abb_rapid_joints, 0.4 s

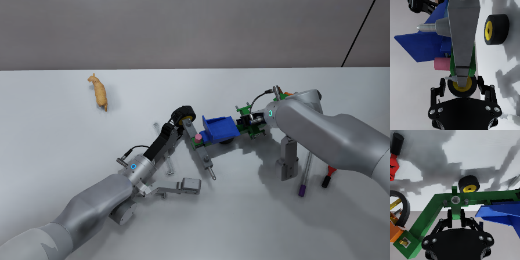R joints 91 20 -106 -63 -55 -41 22, 610 -46 101, 41 28 -87, -39 91 11, 16. L joints -61 39 104 -67 11 1 37, 610 113 85, 81 -58 -2, -2 1 -100, 65. Camera 110 81 1052, 44 0 -90, 1 -100 0
T_ROB_R: MoveAbsJ [90.7,20.4,-106.4,-62.6,-55.2,-41.0,22.1], vmax, fine, tool0;
T_ROB_R: g_MoveTo 16.0;
T_ROB_L: MoveAbsJ [-60.9,38.8,104.2,-67.3,11.2,0.8,37.4], vmax, fine, tool0;
T_ROB_L: g_MoveTo 64.5;

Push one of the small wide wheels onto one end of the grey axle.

T_ROB_R: g_MoveTo 0.0;
T_ROB_L: MoveAbsJ [-60.2,45.9,105.4,-75.0,12.6,2.8,39.3], vmax, fine, tool0;
T_ROB_L: g_MoveTo 63.3;
